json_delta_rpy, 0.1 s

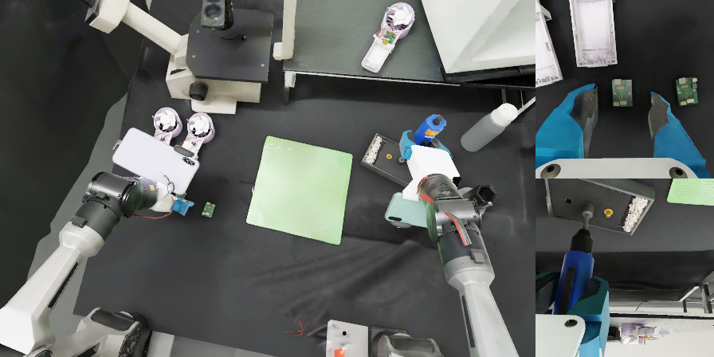R 426 -312 138, 71 -7 -70, 8 100 -2, 31. L 294 208 16, 28 -11 -95, -37 -93 0, 46. Camera 58 -14 881, 33 2 -94, 7 -100 0

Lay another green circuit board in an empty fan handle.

{"right": {"grip": 0.00}, "left": {"grip": 0.33}}
